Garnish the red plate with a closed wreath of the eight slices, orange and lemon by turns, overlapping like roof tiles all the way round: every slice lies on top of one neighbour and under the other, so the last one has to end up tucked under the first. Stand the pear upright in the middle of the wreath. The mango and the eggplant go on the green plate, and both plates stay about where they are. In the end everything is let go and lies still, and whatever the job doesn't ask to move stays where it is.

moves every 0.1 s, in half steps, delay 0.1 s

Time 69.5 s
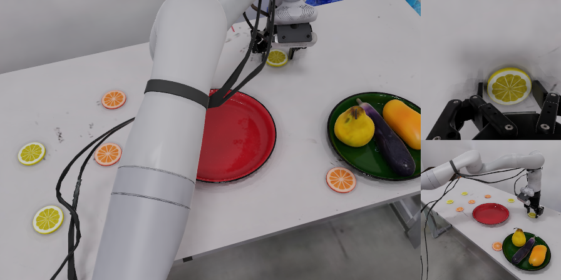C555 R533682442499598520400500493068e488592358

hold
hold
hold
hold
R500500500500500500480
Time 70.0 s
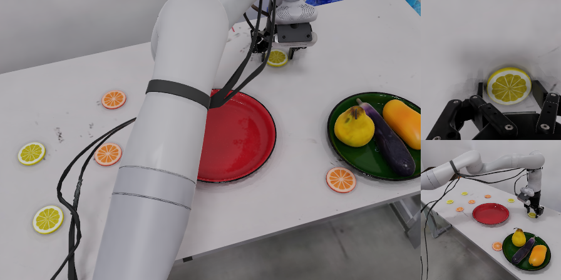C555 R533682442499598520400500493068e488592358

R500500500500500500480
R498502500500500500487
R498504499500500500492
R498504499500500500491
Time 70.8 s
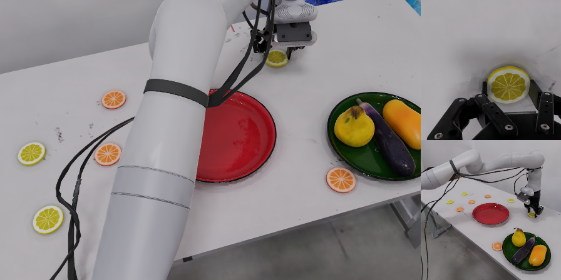C555 R533681442499598520400500493057e487590358

R496464474
R485458465502506500490
R477466450502508500490
R475472440501510498490
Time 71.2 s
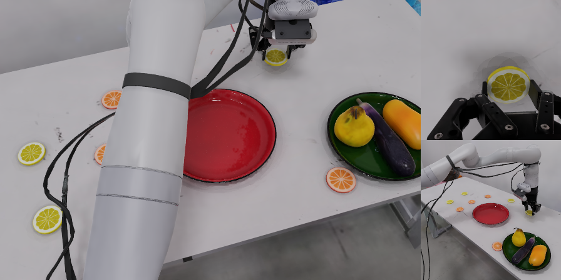C555 R531674434499598520400500497057e479584356

R471482433500508498490
R475486440500508500490
R473484435502510500490
R477488442501508498490
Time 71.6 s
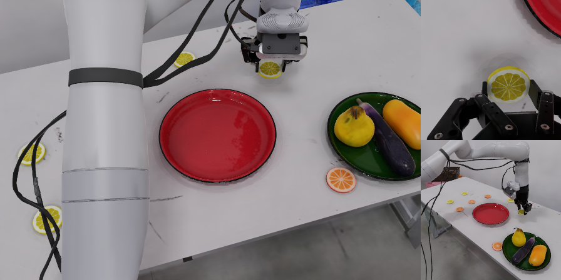C555 R526672421500598520400500504057e464575353

R469486427501508498490
R477488442502506500490
R471486427502510500490
R479490443501508498490
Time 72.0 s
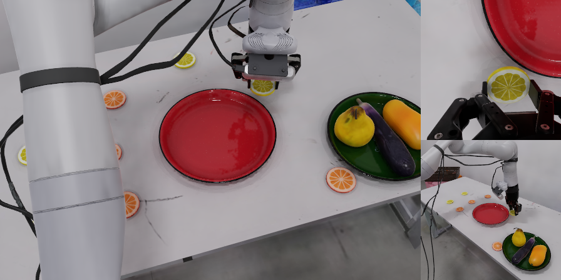C555 R521671407502598520400500510057e451570348

R471488425500510498490
R480490445500508500490
R477490432502510500490
R469494409502514500490
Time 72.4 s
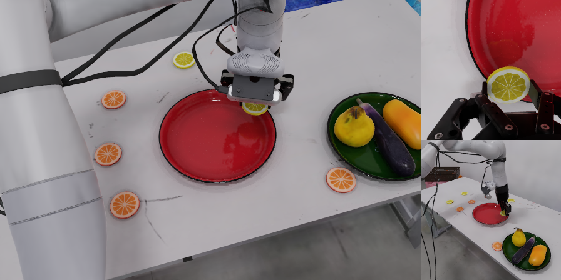C555 R516670393503598520401500516057e440567343

R467500411500516498490
R476508436501516498490
R487528466502512500490
R497542488502506500490
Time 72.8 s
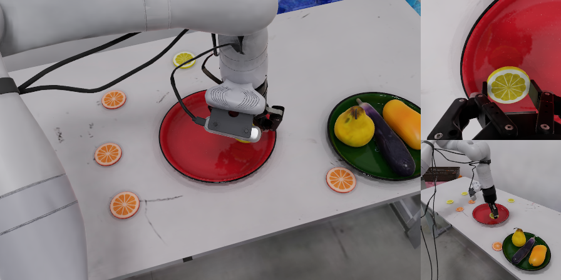C555 R511672377505598520404500527057e430566338

R500538498
R500530498
R500512502
hold
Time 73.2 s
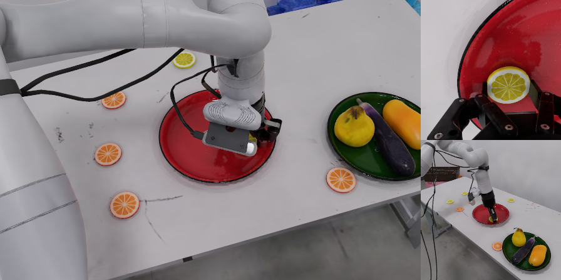C555 R510679377506598520404500529057e429568340

hold
hold
R500498500500500500514
R500498500500500500510
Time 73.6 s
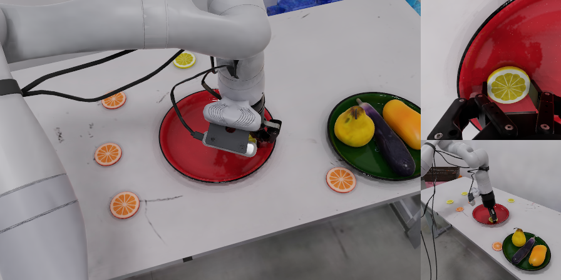C555 R510679376506598520404500529058e429568340

R502480500500500500506
R502462500
R524450490498506500500
R546448478494510501500
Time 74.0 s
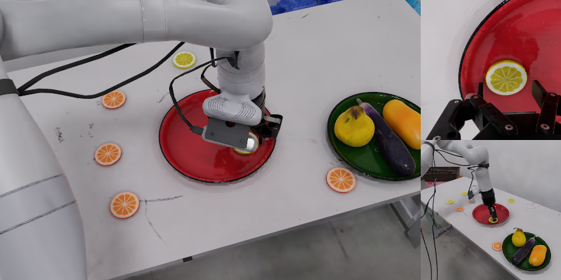C555 R511674376506598519404500530067e431566339

R583464461492512502500
R610480445490512502500
R625494433489514505500
R627502433489514507500
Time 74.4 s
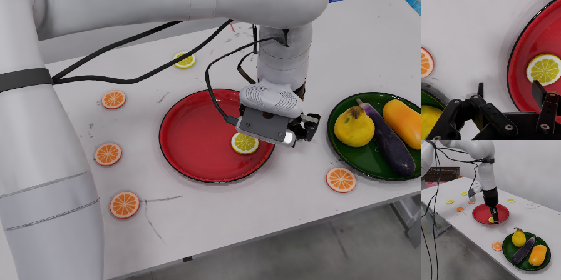C555 R528667367506599513407501537067e446562341

R622510434491516506500
R614516438491516506500
R583534452489516507500
R558550467489514505500
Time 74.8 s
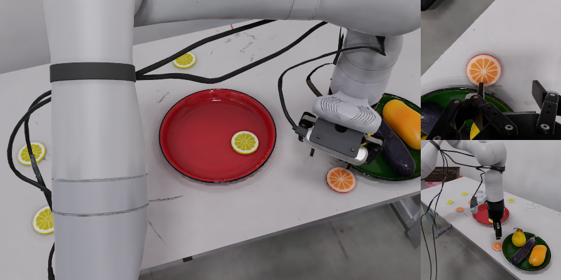C555 R552669356503600506411500546067e470561344

R524548482491510504500
R508540492495508503500
R500524498
R500510498
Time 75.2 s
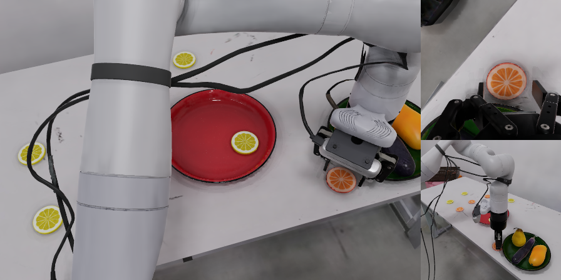C555 R557677352501600500415500552067e478567348

R500502500
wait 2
R500504500
R500508500
R500510498
R500512498
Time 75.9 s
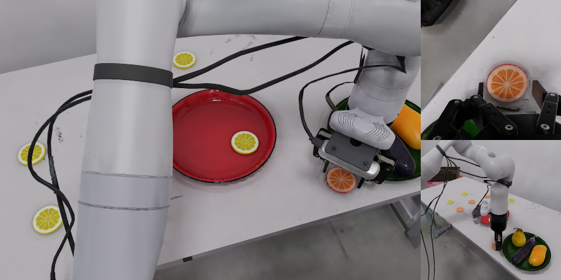C555 R557679352501600500415500552067e479568348

R500512500
R500512500
R500510498
R500508498
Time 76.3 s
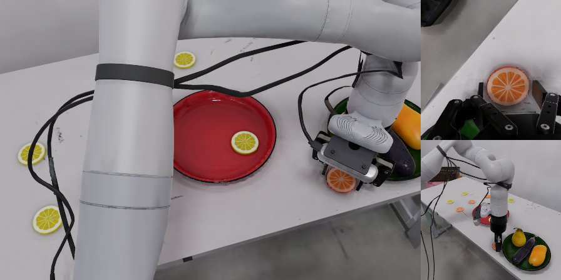C555 R557681352501600500415500552067e479569349

R500506500
R500506500
R500508500
R500508500
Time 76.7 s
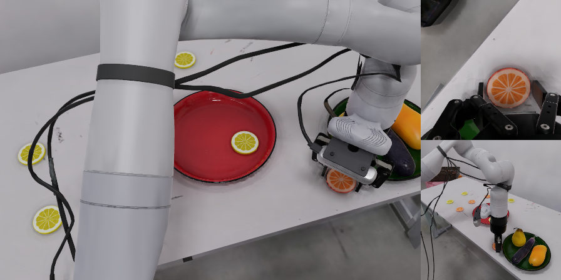C555 R557682352501600500415500552067e479569349

R500500500
hold
R500500500
hold
R500496500
R500494500
R500496500
hold
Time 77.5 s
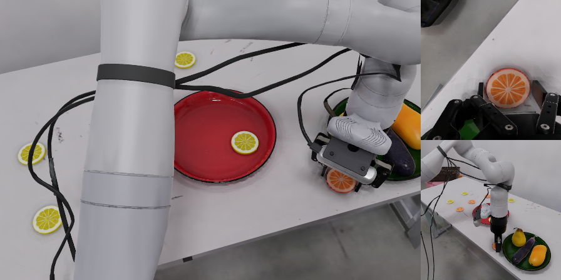C555 R557682352500600500415500552067e479569349

hold
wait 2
R502498500500500500482
R500498500500500500482
R500500500500500500488
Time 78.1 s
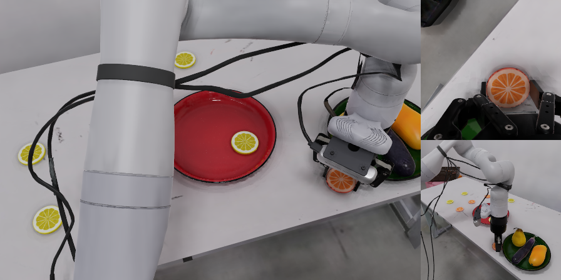C555 R557682352500600500415500552059e479569349

R500500500500500500492
R500500500500500500492
R500500500500500500492
R493494496
R484486494
R484476496
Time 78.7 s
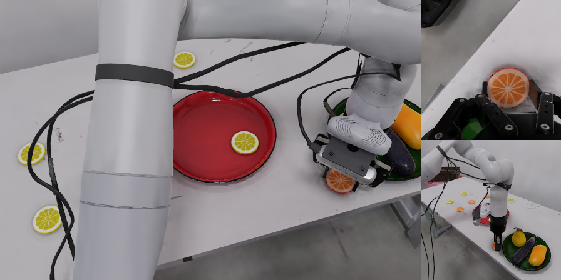C555 R556681352500600500415500553057e478568349

R491472498
R485462506
R477454516
R447450544500496500490
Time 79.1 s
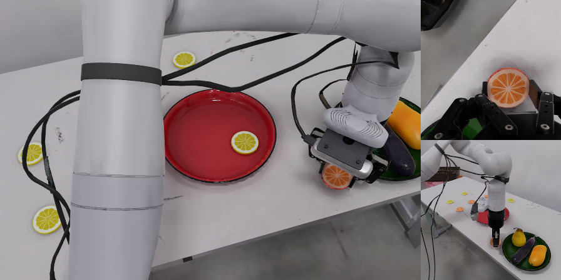C555 R553675352500600500415500553057e474566347

R423452561500492500490
R402456576496474501490
R394458580492460502490
R391460581488454503490
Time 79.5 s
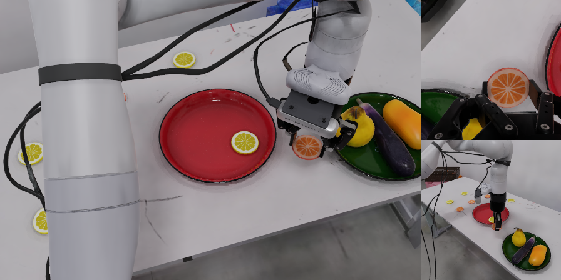C555 R536665364499600498410500543057e462564346

R394462578488452503490
R408482569488452503490
R420500559488452501490
R446536538488452501490
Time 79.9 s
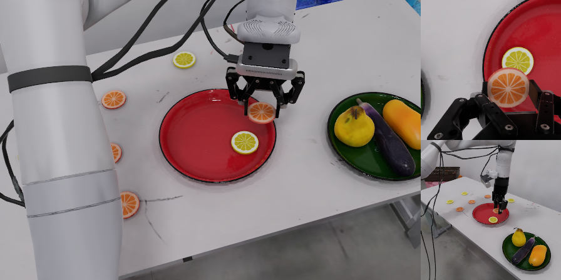C555 R516659380499599489400500510057e451567347

R469562522487452499490
R489576505489462499490
R494578501491470498490
R497558497496486499490
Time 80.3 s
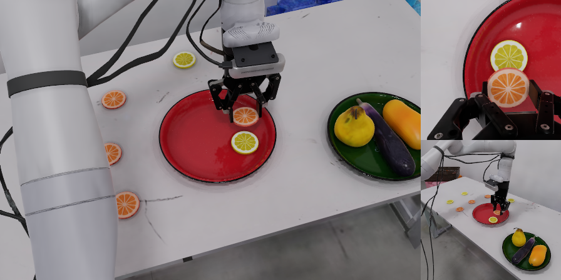C555 R510671384504598483402500478057e446574350

R496540499
R500518500
R498508500
hold
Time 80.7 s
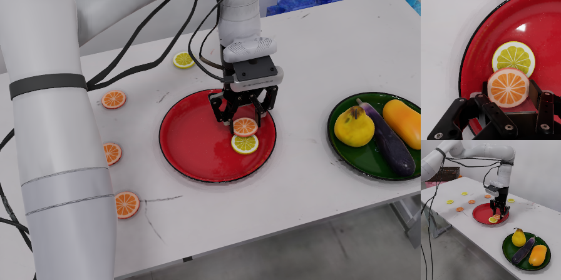C555 R510678383505598482403500475057e445577351

hold
R500502500500498500514
R500502500500498500510
R498484500500500500506
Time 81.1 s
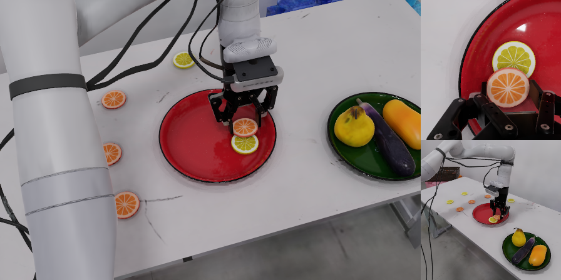C555 R510678383505598482403500474063e445577351

R498468500
R488458526504490501500
R475458548509482502500
R452476580514474505500
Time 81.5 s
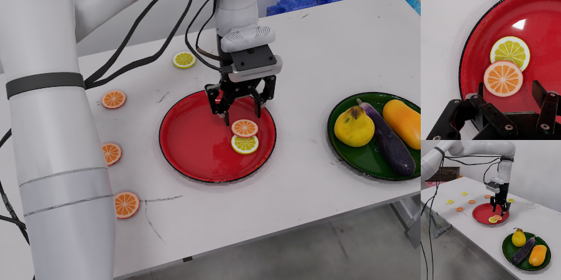C555 R508672387505598483405500470066e445575350

R437492603514468507500
R430502615514466507500
R432508614514466507500
R432510614513466509500
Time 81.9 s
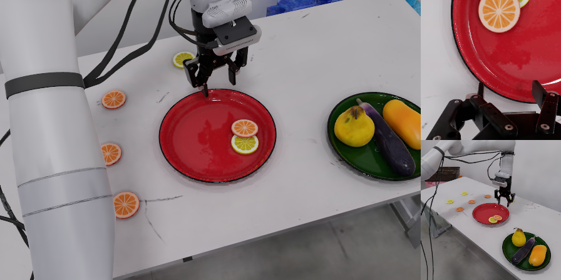C555 R495670408503600495414500449066e445575350

R432510614513466511500
R438512604513466511500
R444514597511466512500
R456522579511466512500
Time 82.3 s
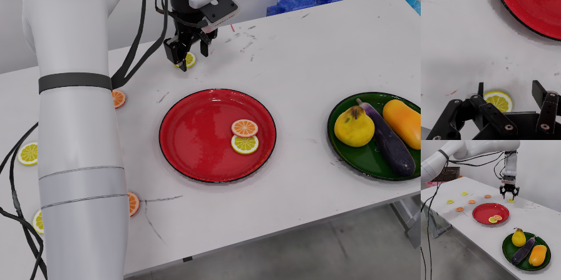C555 R481672431496600504429500429066e453580354

R466530562512466514500
R484534533507476511500
R497532511504484507500
R502518501501492504500
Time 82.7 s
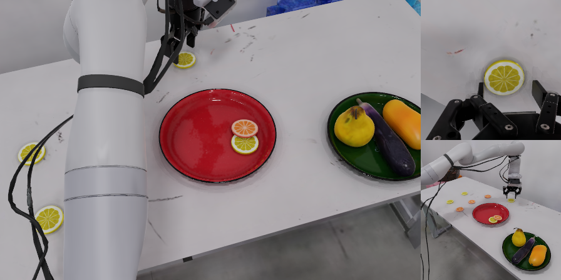C555 R474677441487599509446501416066e462586358

R502506500
hold
hold
hold
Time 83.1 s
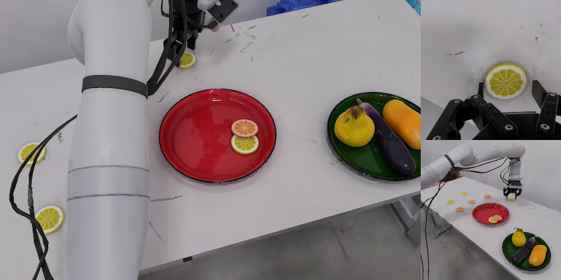C555 R475679441486599509447500415066e463587358

R499508502
R499516504
R499518502
R498516500
R498510500
